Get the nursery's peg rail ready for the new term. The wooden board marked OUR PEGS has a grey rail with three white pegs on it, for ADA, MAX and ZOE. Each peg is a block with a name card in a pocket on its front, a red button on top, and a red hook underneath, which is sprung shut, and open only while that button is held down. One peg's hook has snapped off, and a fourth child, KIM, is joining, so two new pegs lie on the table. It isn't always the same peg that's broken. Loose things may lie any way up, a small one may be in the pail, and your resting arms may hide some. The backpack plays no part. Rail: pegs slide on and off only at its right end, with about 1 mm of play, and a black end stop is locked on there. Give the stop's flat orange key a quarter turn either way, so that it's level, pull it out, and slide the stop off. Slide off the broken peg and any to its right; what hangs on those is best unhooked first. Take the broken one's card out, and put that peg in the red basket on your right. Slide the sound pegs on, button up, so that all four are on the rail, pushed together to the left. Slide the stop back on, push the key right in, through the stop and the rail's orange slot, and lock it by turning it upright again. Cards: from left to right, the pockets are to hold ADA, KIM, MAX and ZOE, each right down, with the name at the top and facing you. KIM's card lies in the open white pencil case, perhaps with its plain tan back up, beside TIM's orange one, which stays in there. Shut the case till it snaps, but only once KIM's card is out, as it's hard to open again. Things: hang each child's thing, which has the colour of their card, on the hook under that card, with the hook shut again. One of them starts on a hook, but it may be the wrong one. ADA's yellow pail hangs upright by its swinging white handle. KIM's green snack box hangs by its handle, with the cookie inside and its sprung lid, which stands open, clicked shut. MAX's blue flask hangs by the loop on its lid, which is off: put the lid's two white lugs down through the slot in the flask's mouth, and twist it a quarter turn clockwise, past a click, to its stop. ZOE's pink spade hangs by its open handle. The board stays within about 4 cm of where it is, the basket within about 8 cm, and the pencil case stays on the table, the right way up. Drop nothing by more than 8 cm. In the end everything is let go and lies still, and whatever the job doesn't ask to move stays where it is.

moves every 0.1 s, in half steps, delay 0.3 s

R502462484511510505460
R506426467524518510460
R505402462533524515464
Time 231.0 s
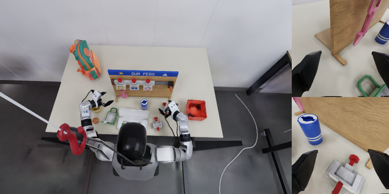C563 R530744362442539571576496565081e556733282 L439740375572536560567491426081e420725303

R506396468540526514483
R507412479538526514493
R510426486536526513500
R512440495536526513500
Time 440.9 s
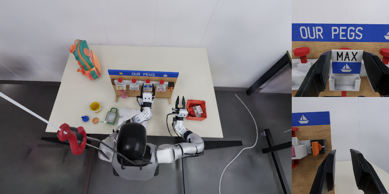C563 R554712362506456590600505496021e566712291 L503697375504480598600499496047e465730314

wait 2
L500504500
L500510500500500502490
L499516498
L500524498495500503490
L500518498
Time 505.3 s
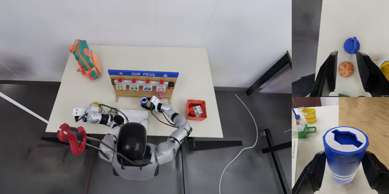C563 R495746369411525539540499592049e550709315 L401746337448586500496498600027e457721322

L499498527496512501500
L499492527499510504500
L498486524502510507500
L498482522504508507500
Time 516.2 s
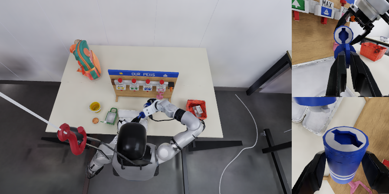C563 R505731356459583539456445571049e555677306 L491730336565486575573484434005e430740266

L496494501
L498496500
hold
hold
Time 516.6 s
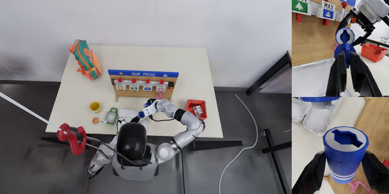C563 R505731356459583539456445571049e555677306 L490729336564485576574484434005e430740266

hold
L504484507500504500496
L509468515
L513460522500508498496
L513464522498508500496
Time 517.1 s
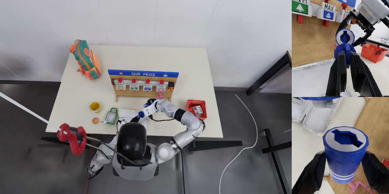C563 R505731356459583539456445571049e555677306 L490728336564484575574485434005e430740267

L512478519
L511494515
L511504515
L507504512
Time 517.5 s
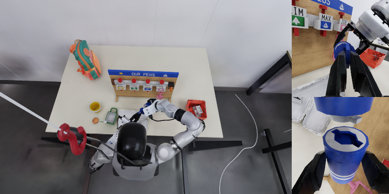C563 R505731356459583539456445571049e555677306 L492720340567482572571486431005e431741273

L504508507
L503506503
L501506502
L502506500
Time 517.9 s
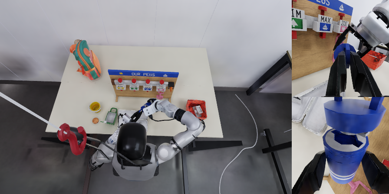C563 R505731356459583539456445571049e555677306 L493720342567483572571486431005e431742276

L502504500
hold
hold
hold
hold
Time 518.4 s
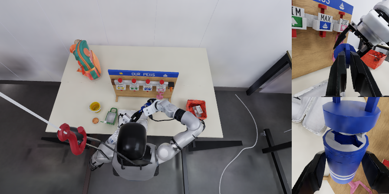C563 R505731356459583539456445571049e555677306 L494721342567483572571485431005e431742276

hold
L503502503
L505502505
L505502505
hold
L505504505
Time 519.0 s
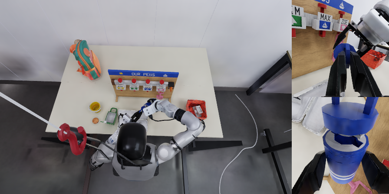C563 R505731356459583539456445571049e555677306 L494721342567483572571485431005e432742277

L506504508
L507504506
L503502503
hold
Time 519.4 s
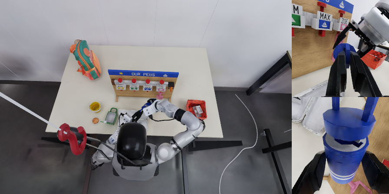C563 R505731356459583539456445571049e555677306 L495722343567484572570484431005e432743277

L503500505
L506500508
L510502511
L510504509
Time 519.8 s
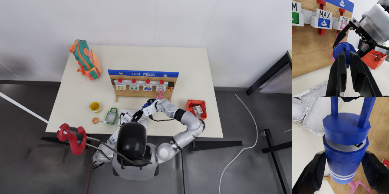C563 R505731356459583539456445571049e555677306 L496722344567484572570484431005e433743278

L507502506
L503502503
R497500495
R497500495
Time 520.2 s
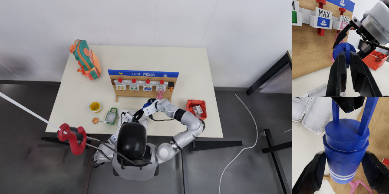C563 R506731356460583539457445571049e556677306 L497723345567484572570484431005e434743280

R497500495
R497502497
R497502497
hold
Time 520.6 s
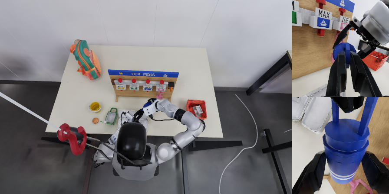C563 R506731356460583540457445572049e556677306 L497723345567483572570484431005e435744280

hold
hold
L500502500510506511496
L502502499522512520496
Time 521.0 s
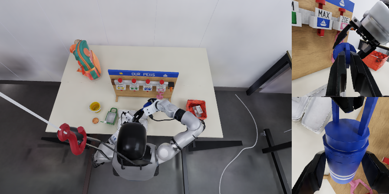C563 R506731356460583540457445571049e556677306 L497723345567483572571485431005e434743280

L502500499530516528496
L500500498529516530496
L500500498531516531496
L500500498531516531496
L500500500531516531496
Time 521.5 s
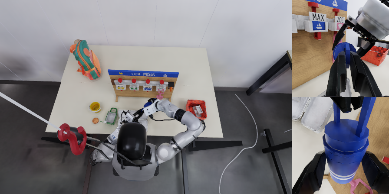C563 R506731356460582540457445571049e556677305 L498723345575483564566504425005e431741284

L498500500531516531496
L498500500531516531496
L498500500531514531496
L498498500531514531496
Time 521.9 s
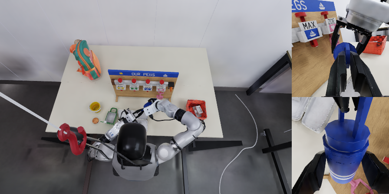C563 R506731356460583540457445572049e556677305 L498723345583487554555530422005e426738288

L498498500531516531496
L498498500531516531496
L496498501532516529496
L496498501532514529496
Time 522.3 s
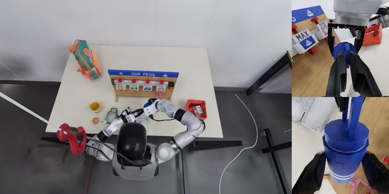C563 R506731356460583540457445572049e556677305 L498723345589493545542551425005e424735292

L498498501532514529496
L496498501531514531496
L496498501531516531496
L496498501531516531496
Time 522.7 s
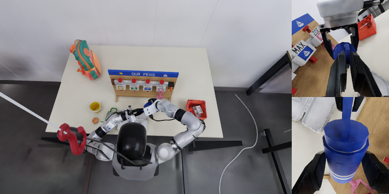C563 R506731356460583539457445572049e556677305 L498723344594503534522572434005e421730298

L497498503531514531496
L497498503531514531496
L495498503532514529496
L495498503530516528496
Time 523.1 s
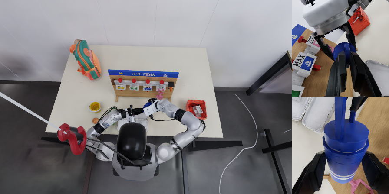C563 R506732356460583539457445572049e556677306 L499723344595516527501585448005e420726302

L495498503530516528496
L495498503520508519496
L496498501510504509496
L496496501505502503496
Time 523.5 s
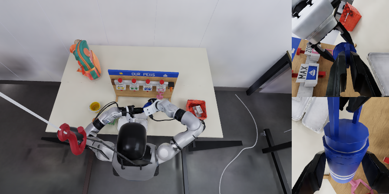C563 R506731356460583540457445572049e556677306 L499723344594528521481592465005e420722306

L496496501
L496496501
L496494501
L498494501
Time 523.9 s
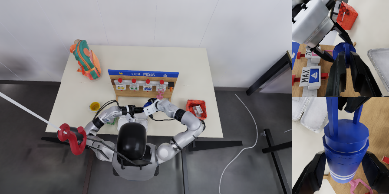C563 R506731356460582540457444571049e556677306 L499723344593530521478592468005e420721307

L498494501
L498494501504500501518
L497494503504500501518
R503496505 L496490507502498499513
R515500512502508499490 L496488507
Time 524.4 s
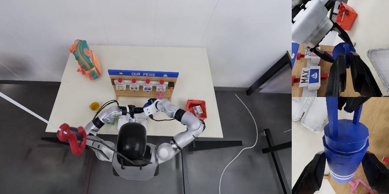C563 R506732355459583538456446571049e556677306 L499724343593532520475592469009e420721307

R512500509500506498490 L497490505
R509500506 L500492502
R507500504 L500496502
R504502501 L476490496
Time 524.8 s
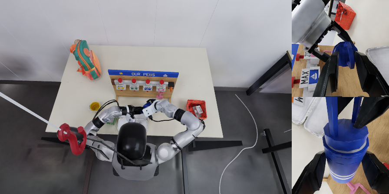C563 R504731355458583538455445570049e555677306 L498724344592532521475592470022e420720307

L455484491
L440480485
L443474479
L464482487
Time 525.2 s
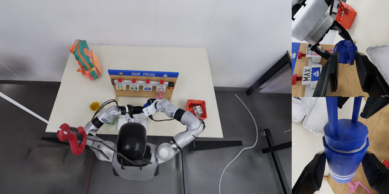C563 R505731356459583539456445571049e555677306 L494722344592532522475592470022e418719305

L485488492
R523494481493504513490
R546488464486508523490
R545488462486508523490 L498504500
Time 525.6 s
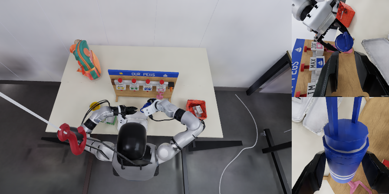C563 R505731356459583538455445571049e556677305 L487719342592531522476592471022e414715301

R529496452481502526490 L498506500
R532498448478504531490 L500504500
R538500448474510537490
R527502451476508539490
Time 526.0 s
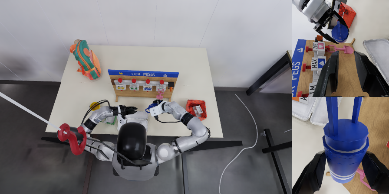C563 R513729352453580537466445577049e562679297 L487719342593531521476593471022e413715301

R515508458475510541490
R507512465475510541490
R502514468475510541490
R503514470475512541490
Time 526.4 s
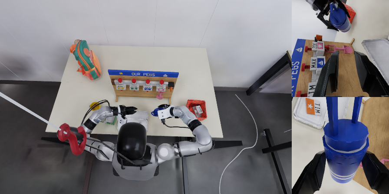C563 R521730343437573529485453587049e566682288 L487719342593531521476592470022e413715301

R503514472477514542490
R503512474477514542490
R495518478477514542490
R486522484477514544490
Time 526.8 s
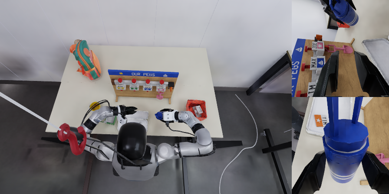C563 R522733338426563524499463593049e567685287 L487719342593531522476592470022e413715301

R474530489477516544490
R470532495477518542490
R465538499480516538490
R468536504484514531490
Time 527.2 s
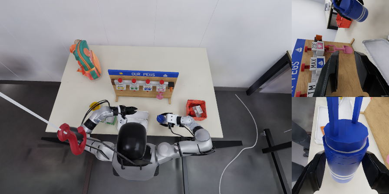C563 R521739333414545522515482597049e567689291 L487719342593531521476592470022e413715301

R471532507487512526490
R482520506492510516490
R490518506495508511490
R497516503499504506490
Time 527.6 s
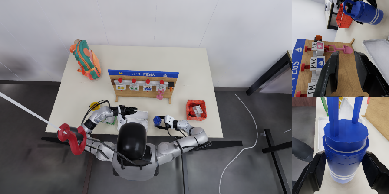C563 R514746333408531523523497597049e566697298 L487719342593531521476592470022e414715301

R498520501
R500516500
R500516500
R500516498
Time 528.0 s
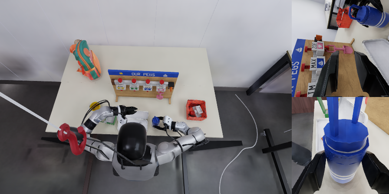C563 R513750334407528525526499597049e564702300 L487719342593531521476592470022e414715301

R499516498
R499514498
R499508498
hold
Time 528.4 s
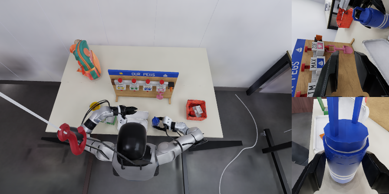C563 R513753334407528525526499597049e563705301 L487719342593531521476592470022e414715301

R499500496
R500500494
R500500494
R499500496
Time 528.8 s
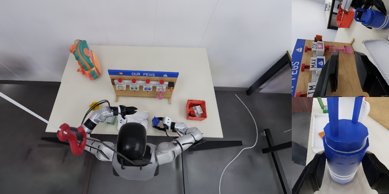C563 R513754334407528526526499596049e563706301 L487719342593531521476592470022e414715301

hold
hold
R500506498
R500510498
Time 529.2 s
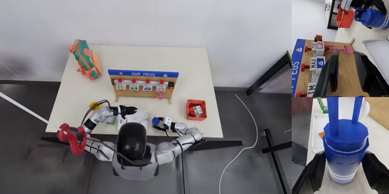C563 R513754334407528526527499596049e563707301 L487719342593531521476592470022e414715301

R500514500
R500516500
R500500500500500500490
R500500500500500500490
hold
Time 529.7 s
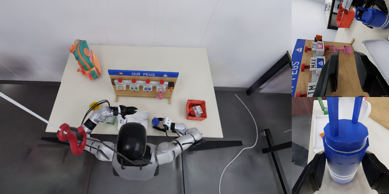C563 R513754334407525525526499597049e563708301 L487719342593531521476592470022e414715301

hold
R500502500500500500514
R500502500500500500514
R498502500500500500512
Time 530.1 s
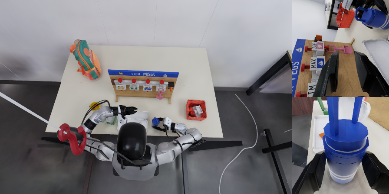C563 R513754334407525526526499596049e563708301 L487719342593531521476592470022e414715301

hold
hold
hold
hold
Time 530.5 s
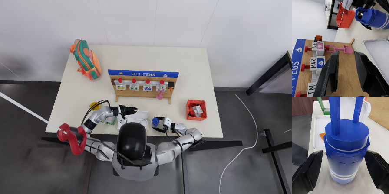C563 R513754334407525526527499596062e563708301 L487719342593531521476592470022e413715301

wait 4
R529492493 L507512487487494495540
R557484486 L515522475476488490540
R558482490 L514520477476488490530
R555466504503510495500 L515514481478488490511
R553452509504514491500 L515518483476488490500
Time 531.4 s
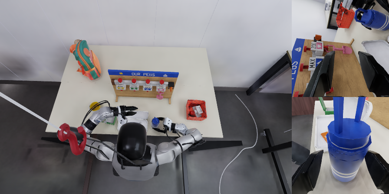C563 R516754332406525524525500597062e564707300 L488721340593530522479591464055e413716299

R561442511503518488500 L518524480472488489500
R535466501498510493500 L512514485481492493500
R535470507497512495500 L512514486481492493500
R543466519497516495500 L512518485479490493500
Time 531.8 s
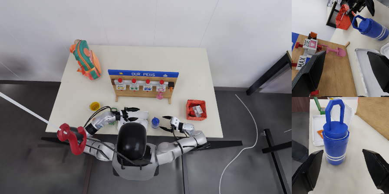C563 R527746334410529533533494594062e567701295 L491725337593528525487586450065e413718296

R560452532500524494500 L517524482474488489500
R543464525500520498500 L514518485481492493500
R542468529500520500500 L514518487481492493500
R548466537500522502500 L514520487477490492500
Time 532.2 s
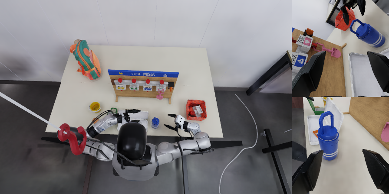C563 R535740337414533540540493591062e568694290 L493727335592527528494580440066e413720294

R564456549501528502500 L517524484472488489500
R550468538502522500500 L513520489479492493500
R552470540503522503500 L513520489481492493500
R556468547504524507500 L516522487477492492500
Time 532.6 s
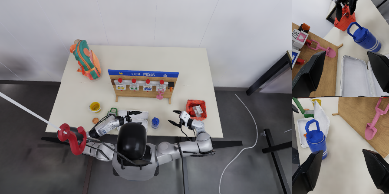C563 R540735341418533547548494587062e568691288 L495730334592526530501574433066e414723293

R565462560506528510500 L518524484474490489500
R548468545504522507500 L514518487481494493500
R549474550506520508500 L514518487481494493500
R554478557507520512500 L514520485477492492500
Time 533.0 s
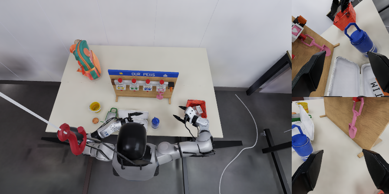C563 R549731348424532557559495581062e568691288 L497733333591525532509565424066e416726292

R566472573511526513500 L519526482472490489500
R549462558514520510500 L514520485479492493500
R532456537515512506500 L518524484475490492500
R517474513508506502500 L523530481468488488500
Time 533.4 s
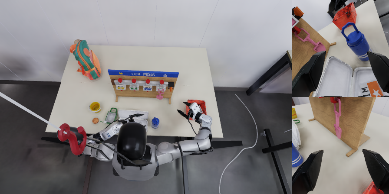C563 R558732357430528566568501573062e568695292 L499736331590524535518553417066e418730291

R511484507506504501500 L530536481461484484500
R509486504 L529538485459484483500
R510488502 L527538490462484486500
R508490502e503508488 L523534491466486489500
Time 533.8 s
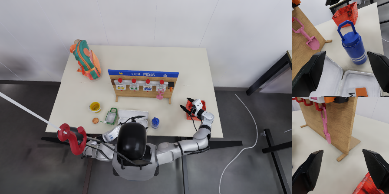C563 R560728361432523569571499570062e567699293 L503740330589523538528537412066e422735288

R508490502e503510488 L521530491471490491500
R503492503 L513520489481496495500
R500488506 L513516489485498494500
L515512489485498494500
